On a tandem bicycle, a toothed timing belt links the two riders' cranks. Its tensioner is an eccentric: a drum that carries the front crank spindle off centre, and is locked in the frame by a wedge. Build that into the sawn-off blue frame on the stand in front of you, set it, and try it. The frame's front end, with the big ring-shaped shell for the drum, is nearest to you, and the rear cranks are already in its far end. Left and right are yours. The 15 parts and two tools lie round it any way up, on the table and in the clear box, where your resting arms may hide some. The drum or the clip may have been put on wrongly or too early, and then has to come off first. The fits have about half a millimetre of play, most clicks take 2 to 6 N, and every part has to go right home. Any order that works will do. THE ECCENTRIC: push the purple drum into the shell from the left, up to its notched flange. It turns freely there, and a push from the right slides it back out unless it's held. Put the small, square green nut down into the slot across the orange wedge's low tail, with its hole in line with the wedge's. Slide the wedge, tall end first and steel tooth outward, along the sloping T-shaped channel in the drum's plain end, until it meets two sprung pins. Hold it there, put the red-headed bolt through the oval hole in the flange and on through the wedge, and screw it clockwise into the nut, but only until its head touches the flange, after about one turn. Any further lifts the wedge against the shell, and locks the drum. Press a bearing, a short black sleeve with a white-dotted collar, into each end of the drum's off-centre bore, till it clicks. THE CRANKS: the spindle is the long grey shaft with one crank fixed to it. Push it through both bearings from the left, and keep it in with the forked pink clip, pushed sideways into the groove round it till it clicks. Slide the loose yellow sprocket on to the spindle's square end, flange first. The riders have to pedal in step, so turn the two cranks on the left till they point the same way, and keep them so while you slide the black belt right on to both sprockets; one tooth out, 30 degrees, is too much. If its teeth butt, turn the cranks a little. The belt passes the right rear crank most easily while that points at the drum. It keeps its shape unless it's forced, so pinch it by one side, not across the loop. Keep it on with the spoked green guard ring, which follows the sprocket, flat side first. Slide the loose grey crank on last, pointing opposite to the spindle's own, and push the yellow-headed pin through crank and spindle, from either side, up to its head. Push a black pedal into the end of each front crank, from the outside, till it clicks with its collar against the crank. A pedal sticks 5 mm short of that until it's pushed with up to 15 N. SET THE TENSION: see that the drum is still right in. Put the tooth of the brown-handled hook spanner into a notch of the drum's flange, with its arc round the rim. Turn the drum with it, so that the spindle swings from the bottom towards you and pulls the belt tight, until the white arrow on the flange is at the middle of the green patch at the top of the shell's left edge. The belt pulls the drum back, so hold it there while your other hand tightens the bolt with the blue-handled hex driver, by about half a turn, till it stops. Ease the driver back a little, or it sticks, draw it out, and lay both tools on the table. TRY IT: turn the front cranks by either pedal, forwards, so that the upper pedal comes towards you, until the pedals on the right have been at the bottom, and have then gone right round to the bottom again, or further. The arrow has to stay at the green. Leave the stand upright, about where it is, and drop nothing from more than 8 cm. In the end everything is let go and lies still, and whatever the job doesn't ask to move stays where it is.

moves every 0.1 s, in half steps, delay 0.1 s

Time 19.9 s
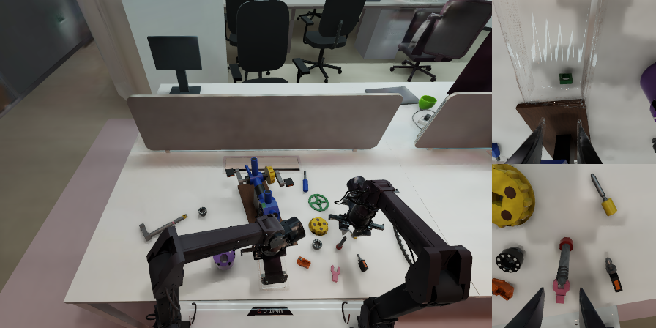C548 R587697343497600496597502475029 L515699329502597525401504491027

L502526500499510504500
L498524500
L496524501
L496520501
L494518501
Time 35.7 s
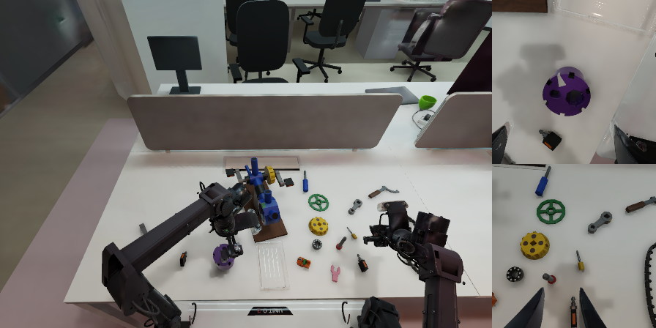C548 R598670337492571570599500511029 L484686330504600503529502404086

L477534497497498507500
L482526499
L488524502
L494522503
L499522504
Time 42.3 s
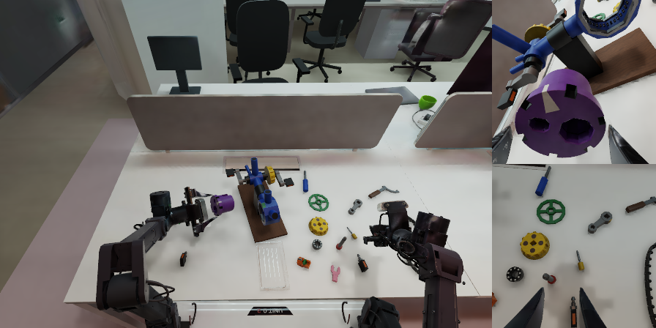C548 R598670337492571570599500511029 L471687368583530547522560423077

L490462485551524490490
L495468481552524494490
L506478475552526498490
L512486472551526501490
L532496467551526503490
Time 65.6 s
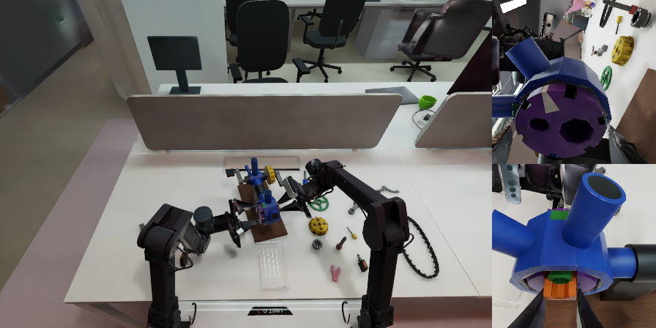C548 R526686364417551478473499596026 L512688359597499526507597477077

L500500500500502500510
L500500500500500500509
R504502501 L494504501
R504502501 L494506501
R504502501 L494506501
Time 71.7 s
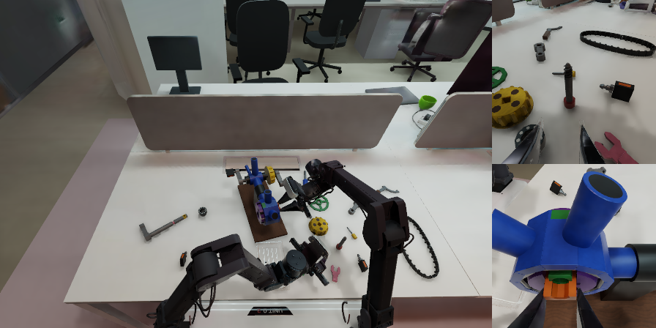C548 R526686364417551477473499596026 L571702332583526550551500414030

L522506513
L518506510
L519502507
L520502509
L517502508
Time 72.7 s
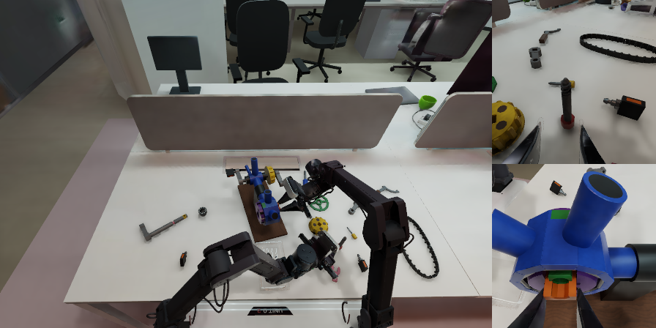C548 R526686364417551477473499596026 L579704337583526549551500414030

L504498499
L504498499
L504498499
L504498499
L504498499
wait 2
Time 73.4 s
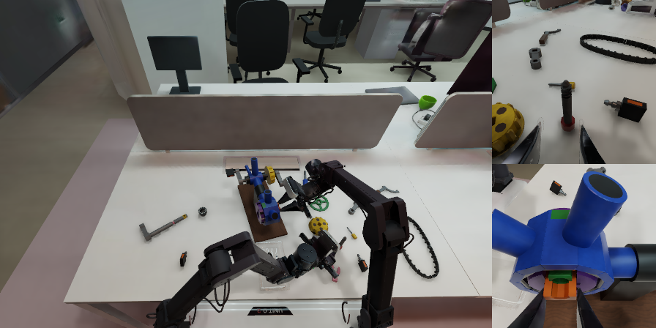C548 R526686364417551477473499596026 L580704337583525550551499414030

hold
L517504506
L528508514
L528512514502500500500
L518510512
L514508512
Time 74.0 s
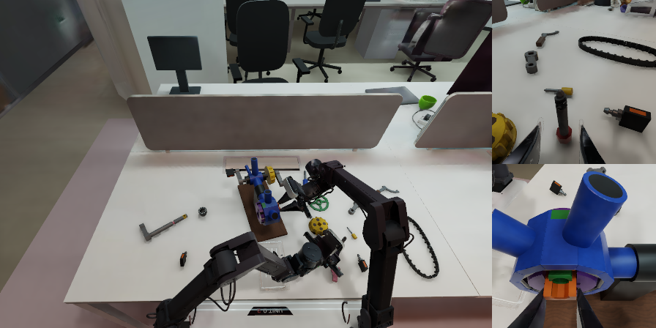C548 R526686364417551477473499596026 L584705339584524549551500414030

L514504514
L512504514
L512506510
L512506510
L512506510
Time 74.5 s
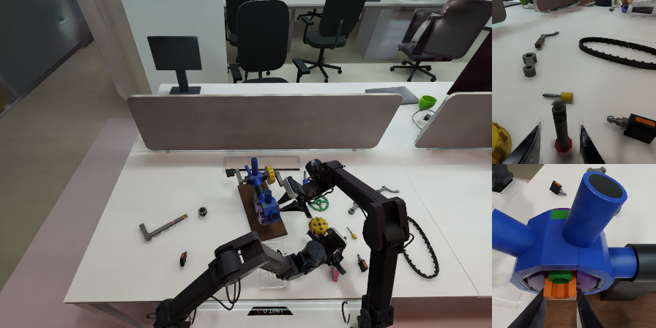C548 R526686364417551477473499596026 L588706341583524550551500414030

L507506509
L503504508
L499502504
L499500504500500500470
L498500502500500500470
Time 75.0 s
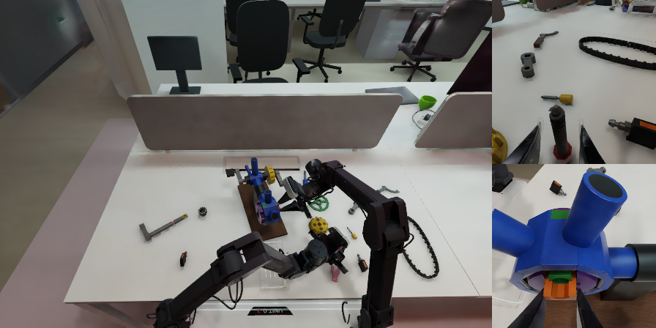C548 R526686364417551477473499596026 L590707342583524549551500414024

L498500502500498500482
L498500502500498500490
L498500502500500500490
L498500502500500500490
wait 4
L489478494
L478456487
L475442479496498501490
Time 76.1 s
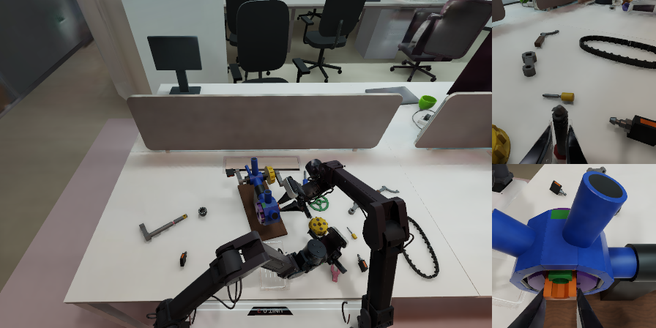C548 R526686364417551477473499596026 L588706342583525549551500414010

L480436473494498499490
L478454459486496504490
L475472451477494509490
L460484447472490518490
L447490445471488524490
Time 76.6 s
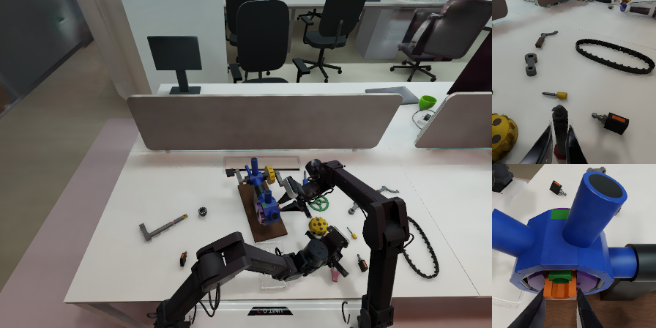C548 R526686364417551477473499596026 L582695334581533549553495415010

L433500455479488533490
L426508462483490539490
L420516475490494542490
L418516482494498543490
L421514487498504543490
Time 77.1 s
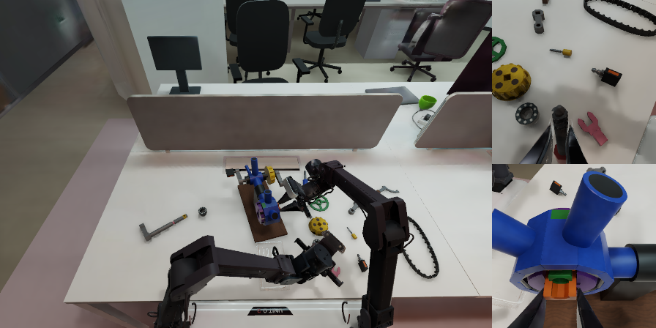C548 R526686364417551477473499596026 L567695325566559547559499419010

L424512489500508542490
L426508495500512542490
L429506496500514542490
L428506492500516540490
L426506493500518540490
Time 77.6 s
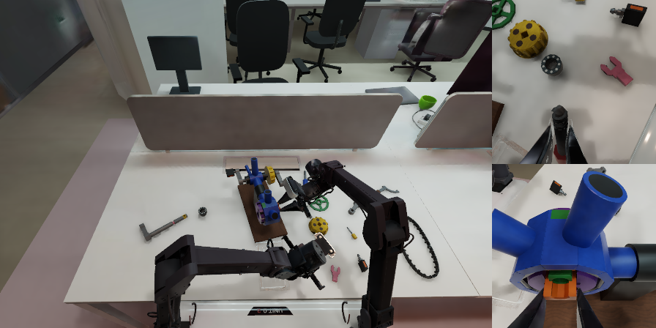C548 R526686364417551477473499596026 L550698323547577542550516415010

L428506490498520539490
L428504492496520539490
L426504491496520539490
L422502491494520539490
L420502490492520540490
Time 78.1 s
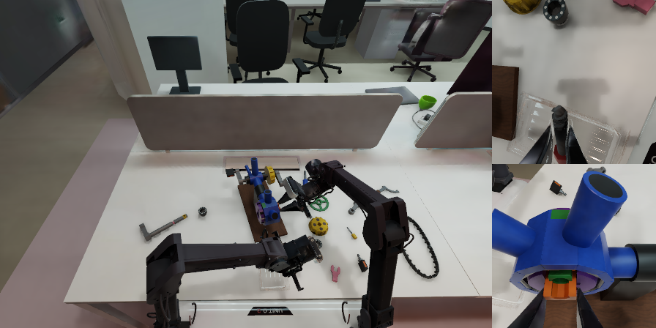C548 R526686364417551477473499596026 L534699322528589535531526409010

L418504490489520538490
L413506488487520538490
L411506489485518539490
L442504490490512526490
L442506492488510526490
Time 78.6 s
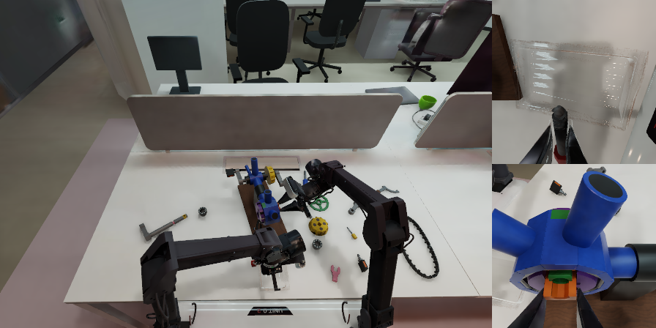C548 R526686364417551477473499596026 L516701321506597525511525404010

L432508492486510528490
L438508493488508526490
L434516493486506526490
L428524494482504529490
L430524494482502527490
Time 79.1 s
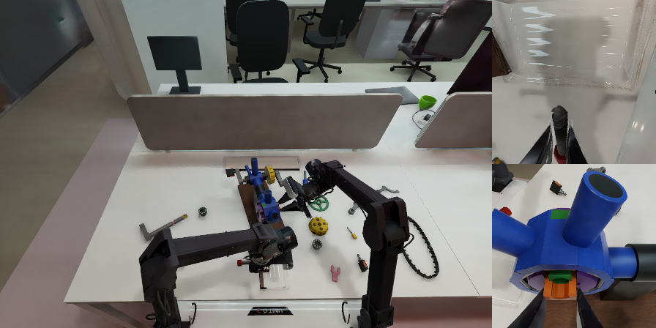C548 R526686364417551477473499596026 L504703320491598517502518402010

L434530493481500525490
L434536493479500523490
L439536495481500521490
L453536495486498516490
L467536495490498512490
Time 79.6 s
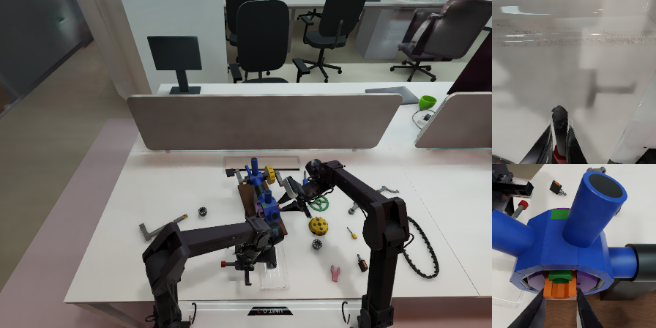C548 R526686364417551477473499596026 L491711321476597505502506400010

L475530496491498509490
L485526494493500505490
L491524493495500505490
L493524493497500505490
L493516493
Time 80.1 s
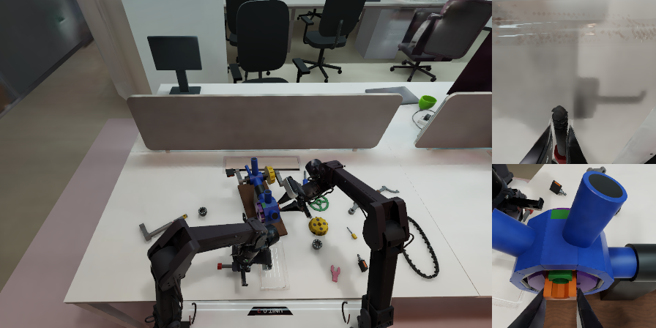C548 R526686364417551477473499596026 L488717322473596502503503400010

L491514493
L491514493
L491516491497500505490
L491516493497500505490
L491512493497500505490
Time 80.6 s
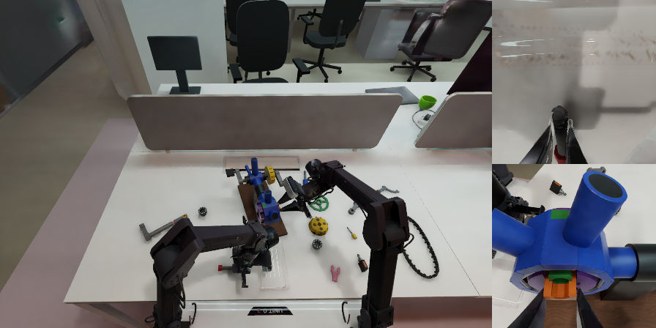C548 R526686364417551477473499596026 L488721322473596502503503400010

L491506493497500505490
L491502491497500505490
L491502491497500505490
L491502491497500505490
L491502493497500505490
L493500493
L495500495
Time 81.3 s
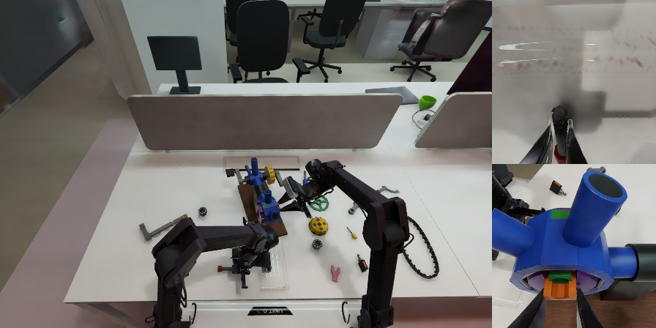C548 R526686364417551477473499596026 L487722321472596502503502400010

hold
hold
hold
hold
L500500502500500500520
L500500502500500500520
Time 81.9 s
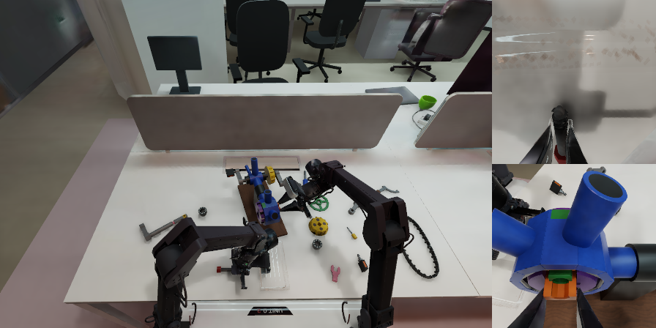C548 R526686364417551477473499596026 L487722321471596501503502400012

L500500502500500500516
hold
hold
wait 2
L506484499
L510470499
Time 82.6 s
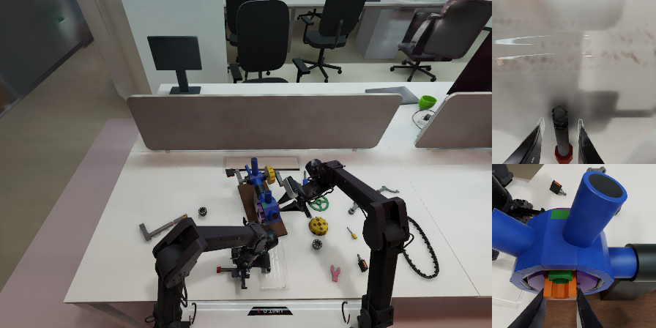C548 R526686364417551477473499596026 L487722321471596500503501400029

L512456500
L512450498
L508466497
L501486496
L498496498
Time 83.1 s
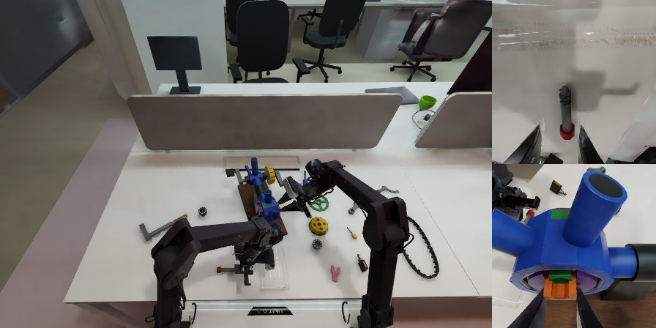C548 R526686364417551477473499596026 L489714321471596500502501400029

hold
hold
L504490489499500492509
L507484479496500486509
L505492463490500475506
L499502454487500468500
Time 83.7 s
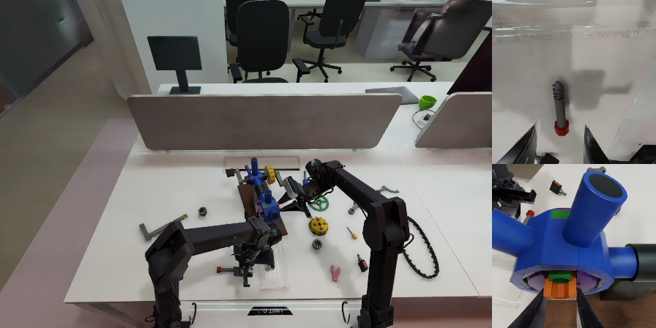C548 R526686364417551477473499596026 L490712318476597499503500400036

L493508454485502464500
L490510461482504462500
L486510472482508462500
L482508476482510460500
L472504490486512458500
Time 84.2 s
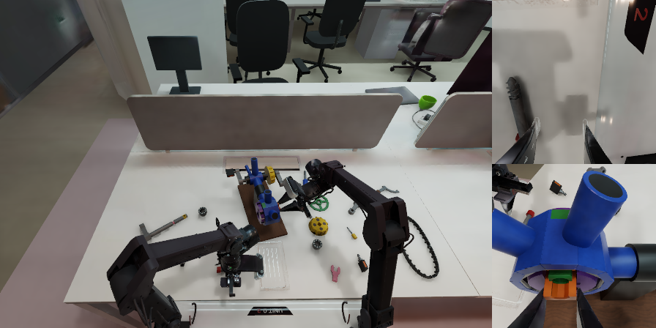C548 R526686364417551477473499596026 L485713309502599486501486401037

L466502501486512458500
L458498514492512457500
L454496519498514456500
L453494523506512457500
L455494521510510456500
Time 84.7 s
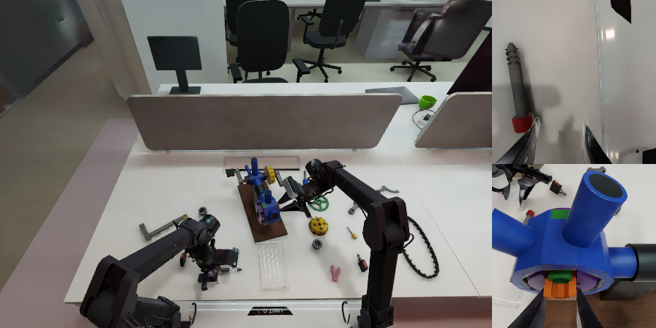C548 R526686364417551477473499596026 L474713311531593479492480402037

L464492519516504457500
L470490519520502459500
L481484521523496462500
L485482522523490466500
L497480523516486471500
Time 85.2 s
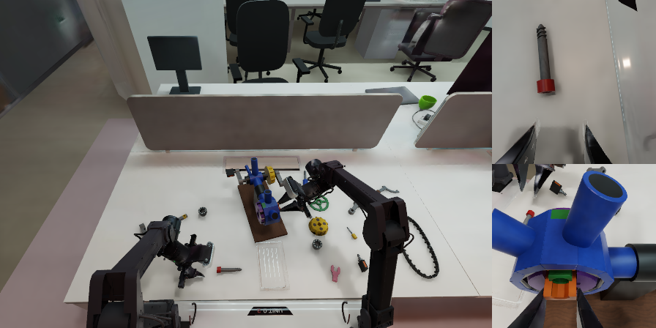C548 R526686364417551477473499596026 L464712317556582492492495400037

L503482524509484476500
L509488517504488485500
L514500510503494492500
L517508506501498494500
L519510503501498494500
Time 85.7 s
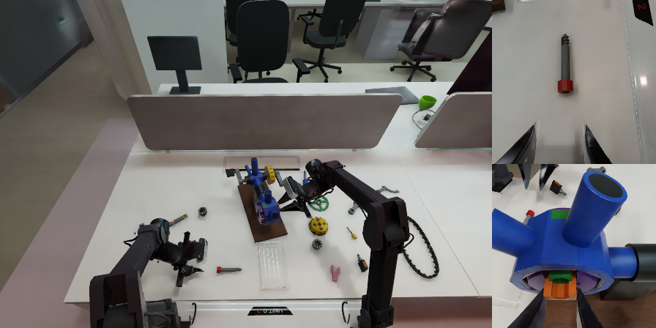C548 R526686364417551477473499596026 L464710320564577501500501400037

L519510503
L517508504
L517508506
L515506504
L512502502
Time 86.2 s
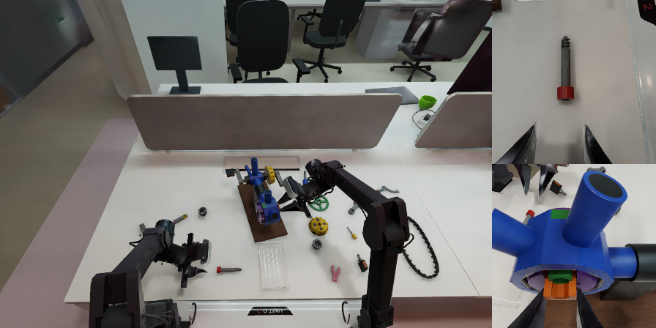C548 R526686364417551477473499596026 L467713321564577502501502400037

L508500503
L508498501
L506498501
L506498501
L506496501
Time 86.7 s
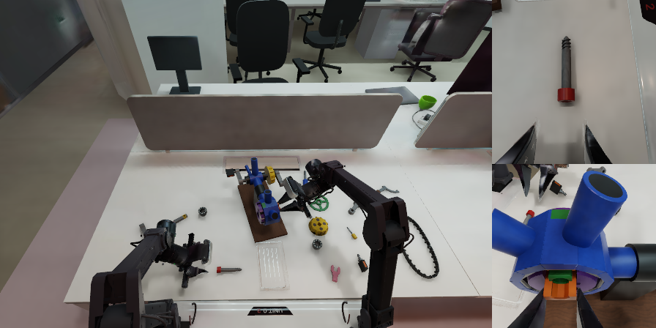C548 R526686364417551477473499596026 L467713321565576502501502400037

L506498501
hold
hold
hold
L512514498
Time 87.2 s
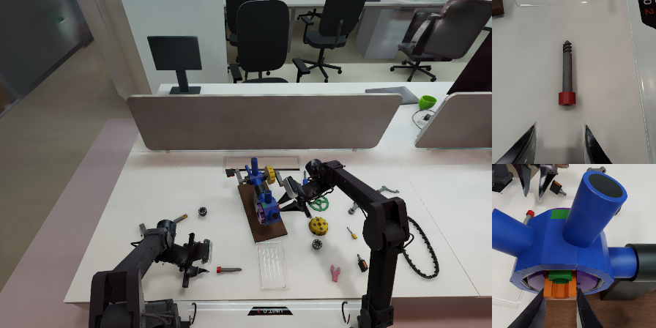C548 R526686364417551477473499596026 L468713321566575502501502400037

L522524497
L522526499
L515518504500496500500
L513514504
L511512504
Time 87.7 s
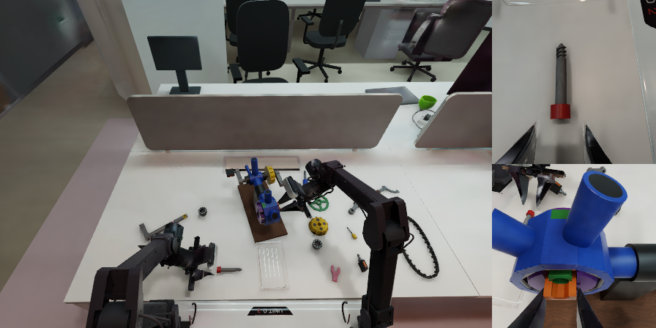C548 R526686364417551477473499596026 L472717320566575501501501400037

L511512504
L511512504
L510514503
L508514503
L505510505
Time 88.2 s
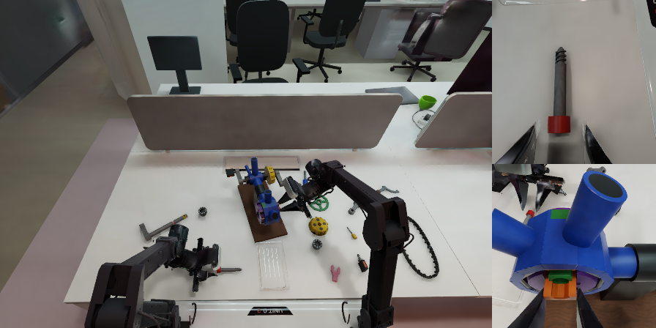C548 R526686364417551477473499596026 L475720320567574501502501400037

L501504506
L499502504
L498502502500498502462
L498502502502498502462
L498502502502500502475
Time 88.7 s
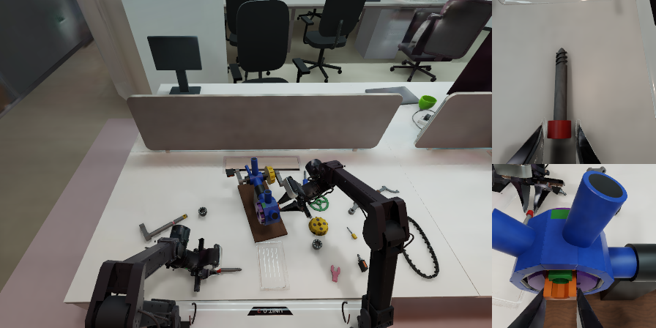C548 R526686364417551477473499596026 L476721320567574502502501400022

L498502502500500502481
L498502502500500502482
L498502502500500502482
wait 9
L498476500
L498452500
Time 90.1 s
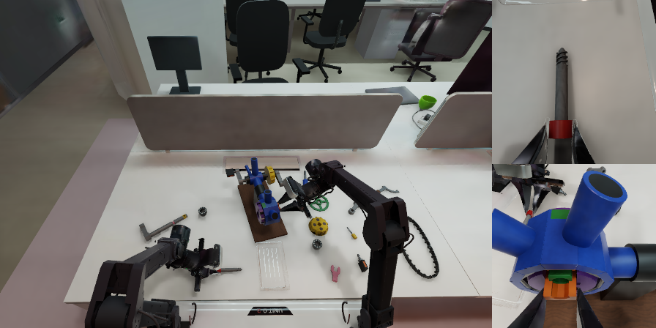C548 R526686364417551477473499596026 L475721320566575502502501400019

L502424500502500498490
L506414497501498494490
L502416516514494496490
L501422534524492497490
L500434553530488498490
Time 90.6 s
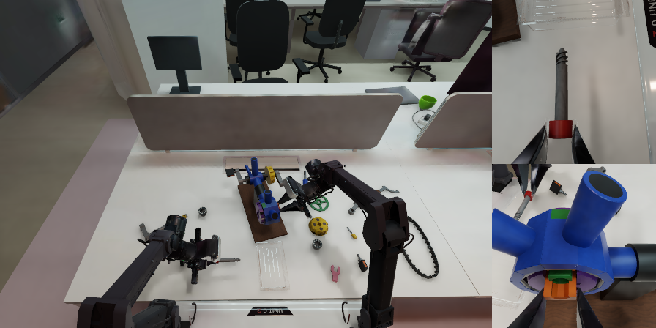C548 R526686364417551477473499596026 L474705324564576511504510401019

L501442561534488499490
L504446568536488499490
L509444574538488496490
L520440578538488494490
L530438580538488494490
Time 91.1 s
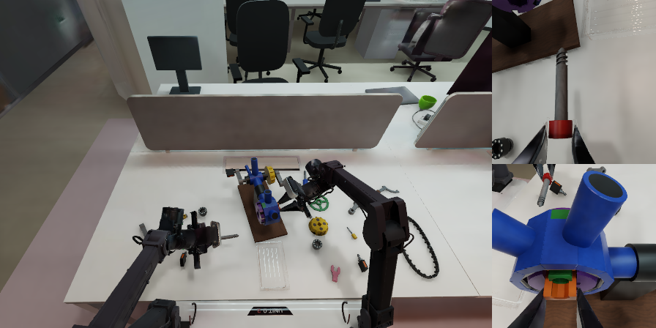C548 R526686364417551477473499596026 L474693340559571537514536408019

L542448565529490494490
L545462546519494493490
L541474530511498492490
L532478524509498495490
L529482516505500495490
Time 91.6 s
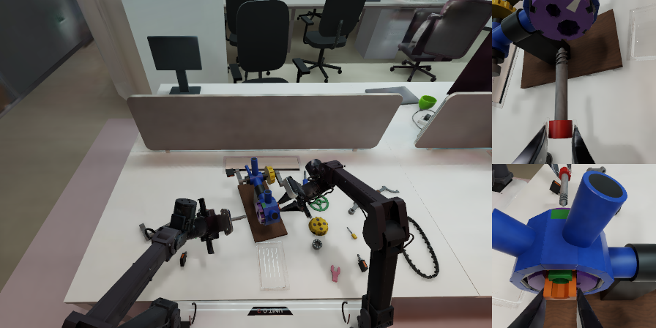C548 R526686364417551477473499596026 L481687351557563552520550416019

L528484510503502495490
L525486506503502495490
L523488507503502495490
L523486507503502495490
L523486507503504495490
